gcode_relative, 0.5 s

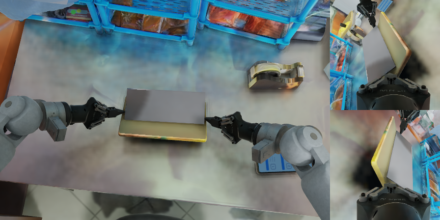R 454 -121 64, 32 75 -58, 71 21 67, 0. L 448 132 69, 30 -76 -57, -69 24 -68, 0. Camera 153 -28 1119, 29 3 -96, 11 -99 0

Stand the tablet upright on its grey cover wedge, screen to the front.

T1 G91 G1 X15.1 Y3.7 Z14.9 A2.3 B17.7 C-8.0 S0.0
T2 G91 G1 X18.0 Y4.2 Z14.8 A-2.4 B17.9 C6.9 S0.0
